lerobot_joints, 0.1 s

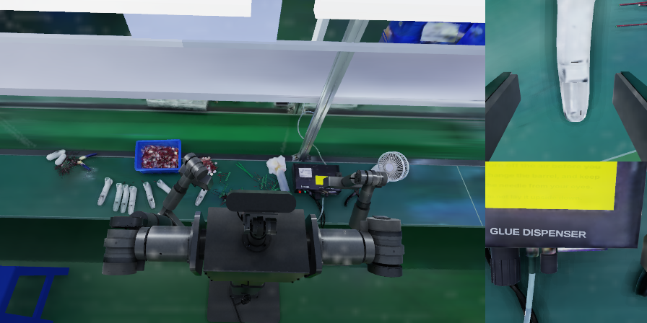R joints 114 -73 -77 -119 20 127 -2, 376 -418 113, 30 0 -95, -2 -100 -1, 80. L joints -103 -96 134 -122 -6 134 -25, 367 248 86, 3 -1 -100, -42 -91 0, 45. Camera -174 49 1324, 49 -1 -87, 1 -100 2
{"right_j1.pos": 113.6, "right_j2.pos": -72.8, "right_j3.pos": -77.1, "right_j4.pos": -119.2, "right_j5.pos": 19.5, "right_j6.pos": 127.3, "right_j7.pos": -1.7, "right_grip.pos": 100, "left_j1.pos": -103.4, "left_j2.pos": -95.9, "left_j3.pos": 134.5, "left_j4.pos": -122.2, "left_j5.pos": -6.4, "left_j6.pos": 134.0, "left_j7.pos": -24.6, "left_grip.pos": 57}

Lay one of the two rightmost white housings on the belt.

{"right_j1.pos": 113.9, "right_j2.pos": -73.2, "right_j3.pos": -77.6, "right_j4.pos": -119.0, "right_j5.pos": 19.1, "right_j6.pos": 127.2, "right_j7.pos": -1.4, "right_grip.pos": 100, "left_j1.pos": -103.7, "left_j2.pos": -95.2, "left_j3.pos": 134.7, "left_j4.pos": -122.2, "left_j5.pos": -6.9, "left_j6.pos": 133.9, "left_j7.pos": -25.8, "left_grip.pos": 56}
